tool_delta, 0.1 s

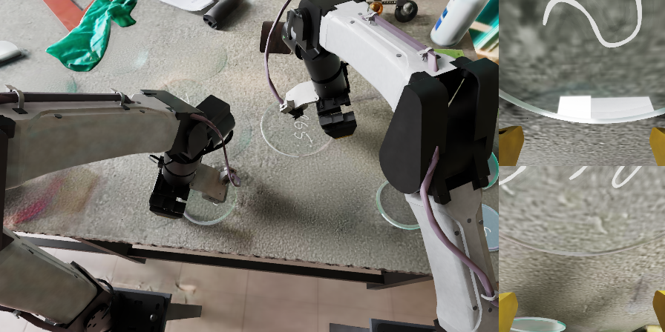R 172 508 387, 39 92 1, -3 0 100, 93. L -174 539 231, -33 94 7, -17 1 -99, 86. Camera 556, -4 89 45, 100 4 0

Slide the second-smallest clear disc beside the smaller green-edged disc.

R446490480501498523501 L499506507497499501499
